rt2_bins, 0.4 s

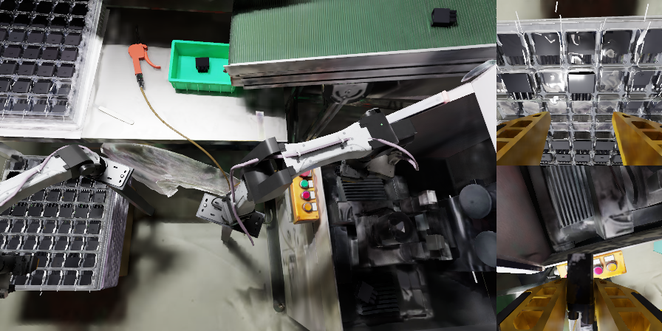R 196 -505 203, 5 -19 -98, -99 -12 -2, 23. L -371 412 -219, 4 -1 -100, -29 96 -2, 62. Camera -161 -247 956, 34 2 -94, 32 -94 10

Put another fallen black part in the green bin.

0 123 164 126 138 128 156 255 128 128 128 128 128 128 84
